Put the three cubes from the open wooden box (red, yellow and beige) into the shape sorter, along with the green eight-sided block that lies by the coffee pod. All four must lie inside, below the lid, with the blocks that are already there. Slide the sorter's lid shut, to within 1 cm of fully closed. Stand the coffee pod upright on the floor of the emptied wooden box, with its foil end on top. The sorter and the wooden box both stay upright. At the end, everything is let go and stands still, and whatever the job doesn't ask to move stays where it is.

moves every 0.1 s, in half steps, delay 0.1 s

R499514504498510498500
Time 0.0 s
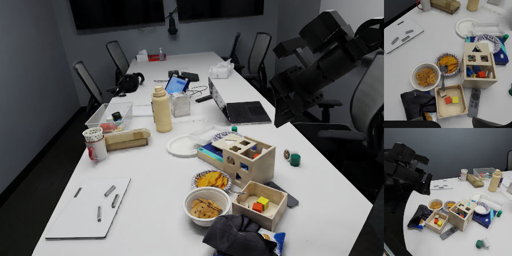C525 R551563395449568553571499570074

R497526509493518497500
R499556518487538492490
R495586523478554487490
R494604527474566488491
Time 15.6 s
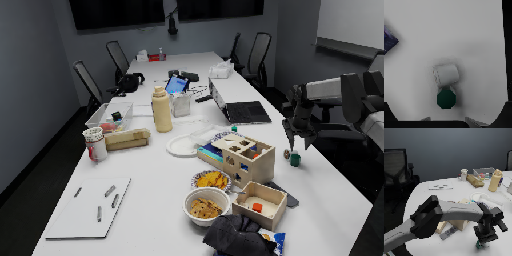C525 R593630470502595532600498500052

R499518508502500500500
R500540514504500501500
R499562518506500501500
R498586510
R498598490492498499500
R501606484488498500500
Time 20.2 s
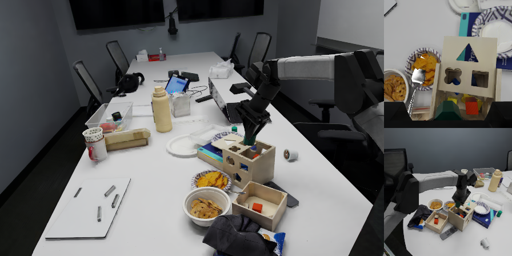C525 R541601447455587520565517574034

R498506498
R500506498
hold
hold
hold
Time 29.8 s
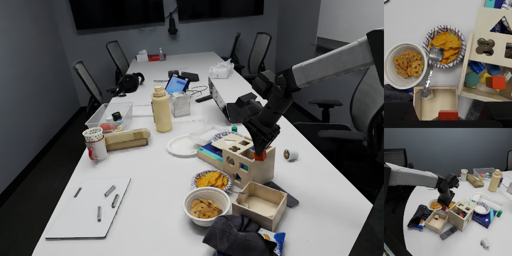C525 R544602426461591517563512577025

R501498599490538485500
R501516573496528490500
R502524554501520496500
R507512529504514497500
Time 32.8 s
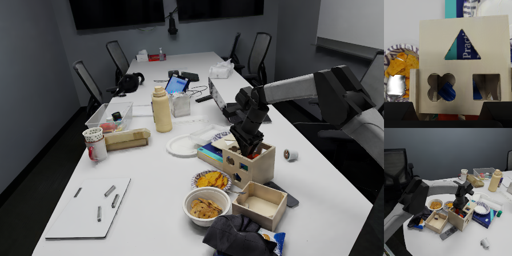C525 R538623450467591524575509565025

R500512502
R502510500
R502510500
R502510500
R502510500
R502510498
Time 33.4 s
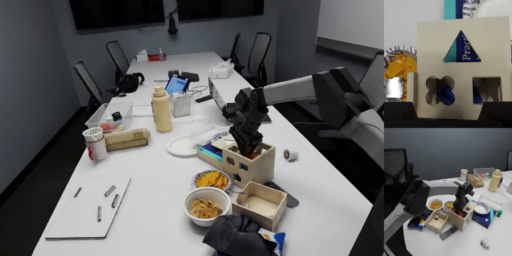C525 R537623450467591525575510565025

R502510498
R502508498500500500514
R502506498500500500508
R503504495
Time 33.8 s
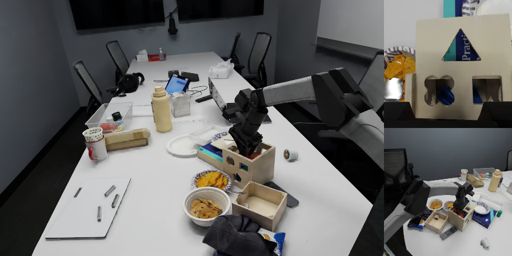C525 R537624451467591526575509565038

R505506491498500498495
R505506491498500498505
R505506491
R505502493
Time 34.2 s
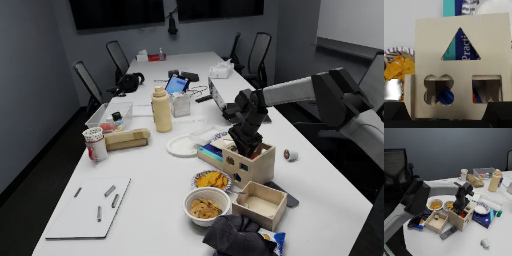C525 R537625450467591525575509565033

R502496498
R497448507509500505500
R490402516516500510500
R494366511520498511500
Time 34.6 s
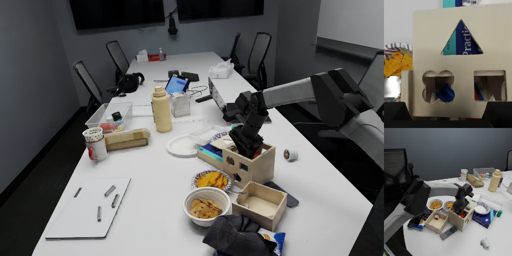C525 R538625449468592524576510565033

R493338507525498514500
R507362467521490515500
R519404424514484514500
R528466380506474511500
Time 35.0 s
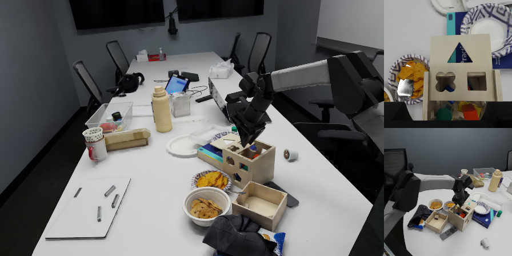C525 R539607446462586533574507566033

R529506358500468512500
R522526345498462512505
R512528342498460514505
R501526350500462516505
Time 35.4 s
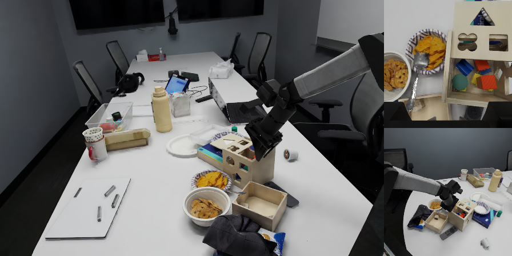C525 R547614422454585527565512575038

R496526357503462518500
R490528382503466518500
R485530401503470518500
R477534443502478516500
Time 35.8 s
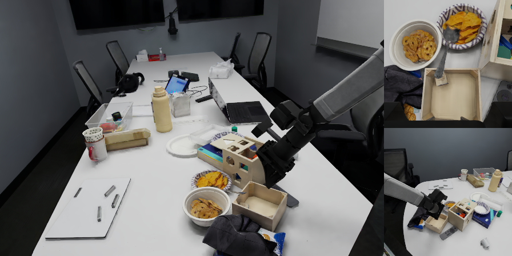C525 R547622402445581520552515584038

R475538469502482512500
R478522489501488508500
R490520485496490503500
R493510483496490501500
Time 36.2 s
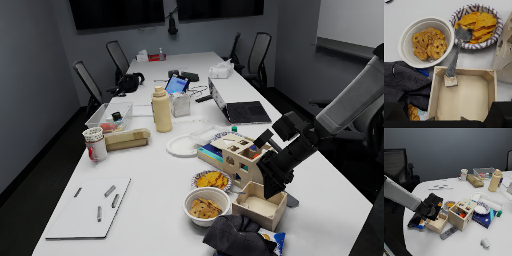C525 R545626400440578519549516586038

R492504489498490502500
R492504489498492502500
R493504491498492502500
R493504493498494500500
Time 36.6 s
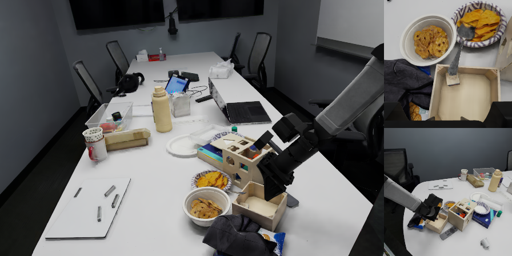C525 R545626399439578517547517587038

R495502495
hold
hold
R498498502
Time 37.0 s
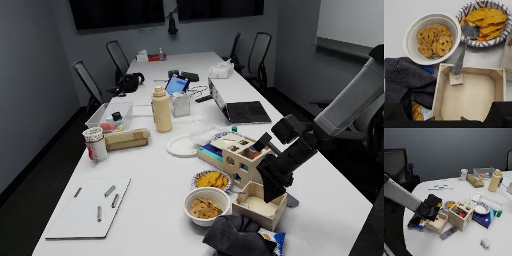C525 R544627398439578516545518588038

hold
R499498504
R499498504
R499498504
R497496505
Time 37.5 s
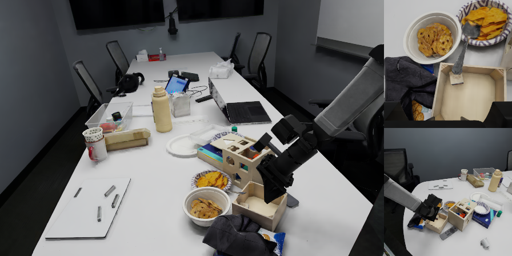C525 R545627398439578515545518587038

R499496504
R486510512505498507500
R473524518506496513500
R458546527511492521500
R449562526512490524500
R451568522514488526500
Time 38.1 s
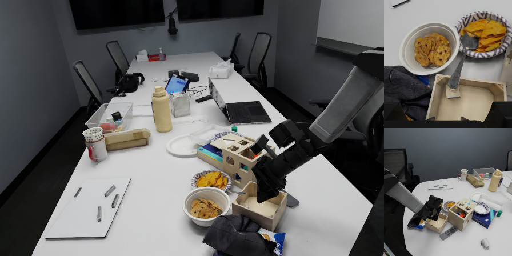C525 R537633405430568521541514590038

R457572513512486526500
R464556504512486524500
R471544498512486522500
R478524499511490519500
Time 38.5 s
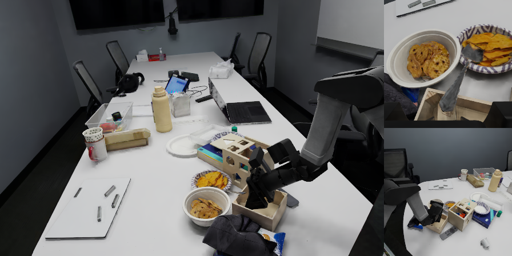C525 R530643408419555523534510594038

R484514499508492513500
R491506497503494508500
R494500499503496504500
R496496501
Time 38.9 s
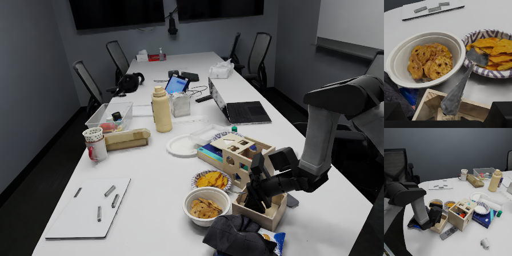C525 R529646408416550522530509595038

R496494503
R496494503
R496494503
R496496501
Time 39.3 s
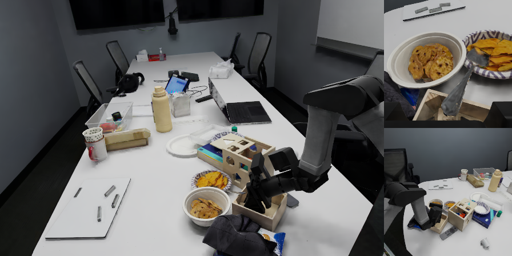C525 R528645408416550522530508595038

hold
R498498502500500502481
R500500500500500502481
R500500500500500500491
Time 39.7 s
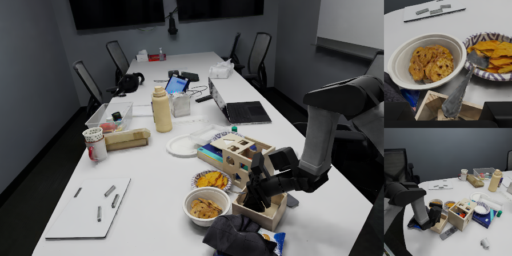C525 R528645408415549522529508595027

R502502500498500500493
R502502500498500500493
R502502500498500500493
R500464512502504498490
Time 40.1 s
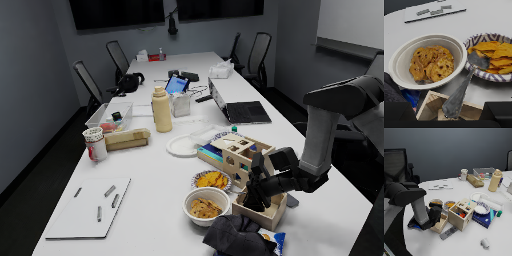C525 R528645408415548522529508595027

R498428525504508497490
R515390520500514488490
R529360520499520482490
R545362505496520476490
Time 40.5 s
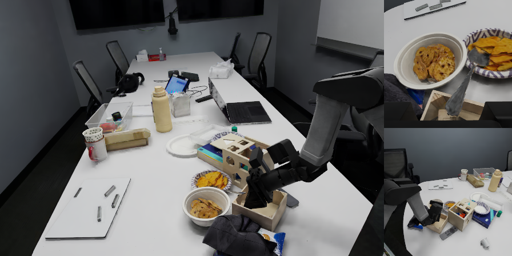C525 R531635406421559519533514593027

R561386488492520473504
R559398503492522477500
R549390529496524484490
R517370580512524502490
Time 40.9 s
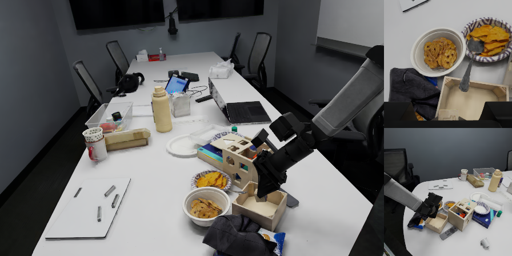C525 R541621400434574514542520589027

R496356620525526514490
R487386640523524515504
R490422641514524510500
R492454647509522507490
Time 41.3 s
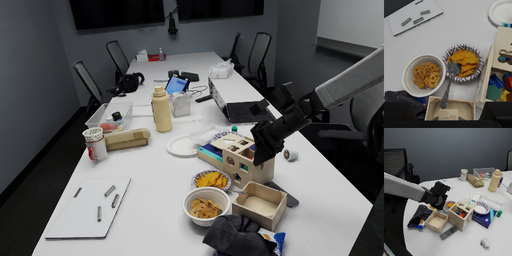C525 R538601421431565530549512586027

R496482642504520501490
R497500626500518500504
R496502616502516500500
R504516576497514496490
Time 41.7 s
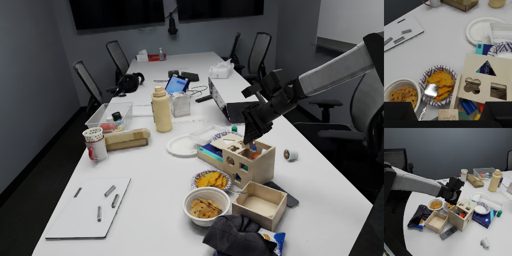C525 R535600443432564536555511583027

R509528545493512495490
R513524520493510495504
R512512514495508497500
R514500512498508498500
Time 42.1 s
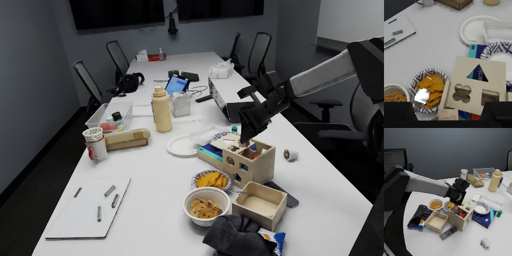C525 R535605446434567535556513582026

R512494514500508500490
R512496514500508500490
R512498512500508500490
R510496513500508500504
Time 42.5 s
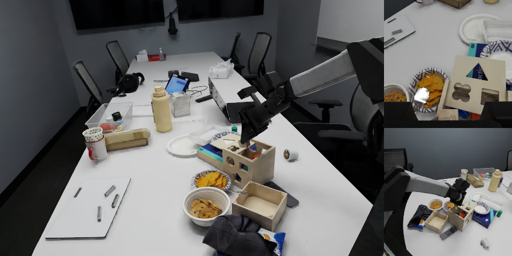C525 R535604447434567536557513581026

R505498507
R503498506
R500500502500500500490
hold
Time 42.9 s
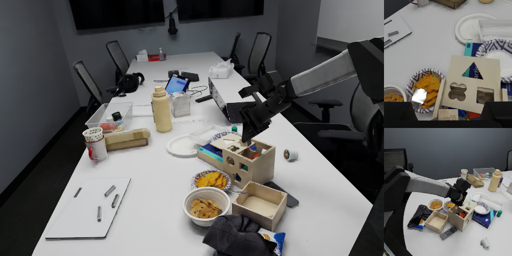C525 R536604448435567537559513579027

R500500500502500500504
hold
hold
R501504496498500498490
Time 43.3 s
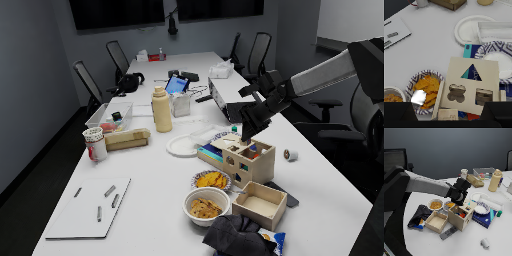C525 R536604449435566538559512579027

R501504496
R503520495495500497504
R505538493493500493500
R510564486486500490500
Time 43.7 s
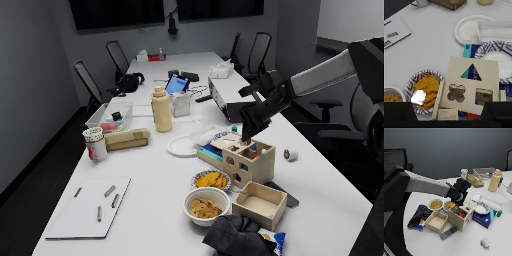C525 R536605449436567538560513579026

R511582482482500489490
R511576480482500491490
R509562482487500492504
R508542485489500494500
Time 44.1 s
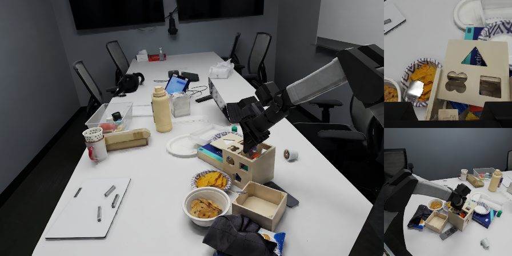C525 R538616446439573532561516578026

R506534487491500495500
R504524489493500497490
R503516491
R503510493498500498504
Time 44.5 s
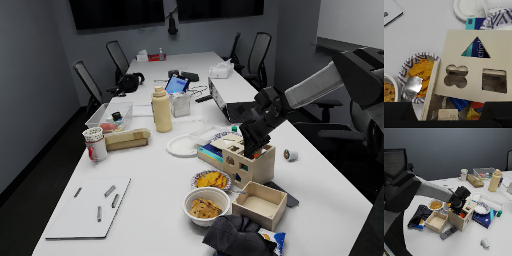C525 R538619446441575530561518577026

R503510493
R503510493
R503510491
R503510491496500499490
R503510491
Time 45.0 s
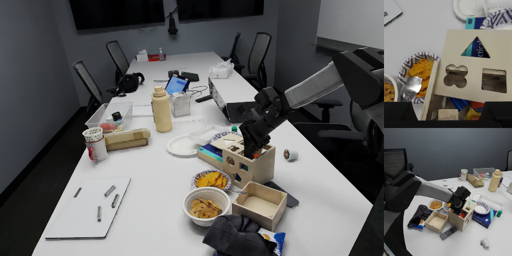C525 R538619446441575530561517577026

R503510493498500498514
R503508493498500498508
R501506494498500498505
R500504498498500498495
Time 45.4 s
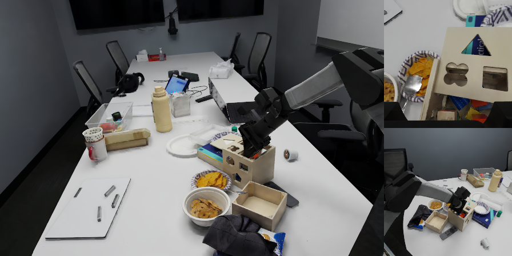C525 R538620445441575530561518577028

R500502498498500500505
hold
R498496500
R498494502
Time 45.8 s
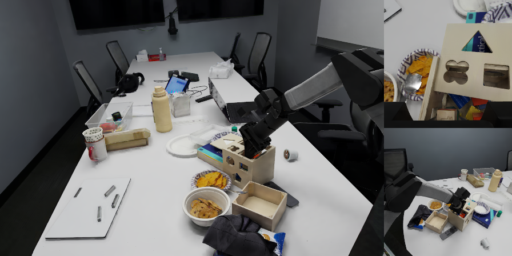C525 R539621444442576529561518577033

R498494502
R498496502
R493456509509498505500
R490416516517498507500
R488386530524500508494
R488358542528504510494
R491384582524512496477
R494420616518522485482
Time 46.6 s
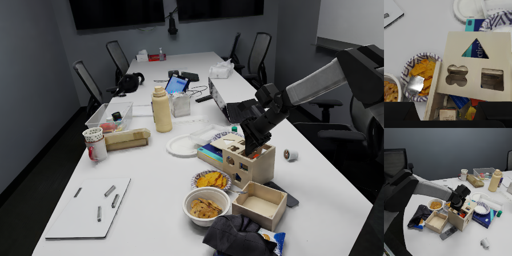C525 R539612447442575531563516576016

R496452632515526479485
R508498616504528475500
R512528579501522478500
R509526559506516487500
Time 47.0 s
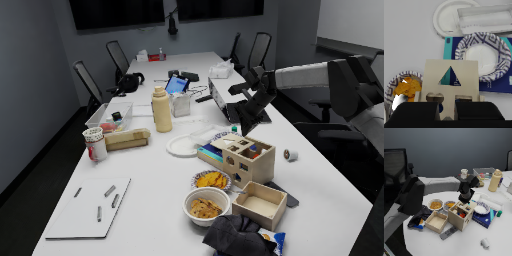C525 R537609464455581538572507569000

R509504535507510493500
R504486526508506499500
R503478520508504501500
R501478518508502501500
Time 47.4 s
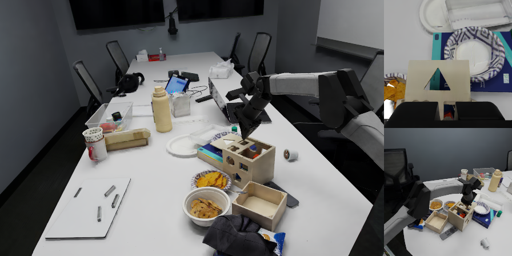C525 R538612466459582539574505567000

R500480516506502501500
R500480516506502501500
R502486512
R503496506
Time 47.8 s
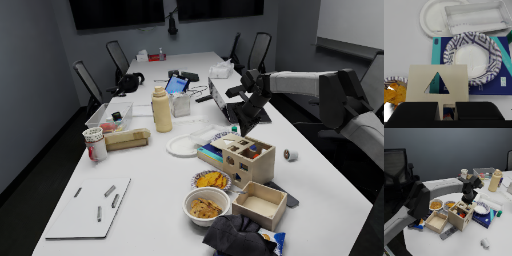C525 R537609468458581542574504567000

R504502501
hold
hold
hold
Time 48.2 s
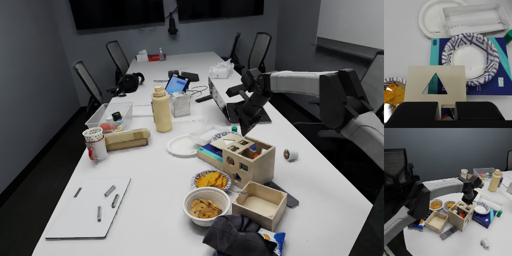C525 R538609468459581542575503566000

hold
R500516500
R502530502498500498500
R502546498495500497500
R505560493491500495500
R505556493491500495500
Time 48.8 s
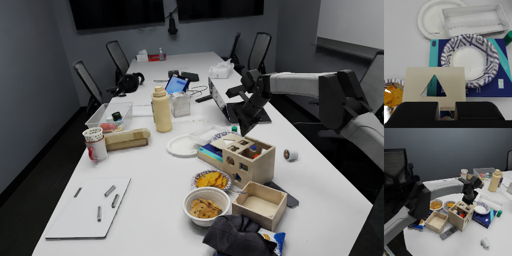C525 R538613469459581542575503566000

R503546493493500495500
R501526496
R500510500
hold
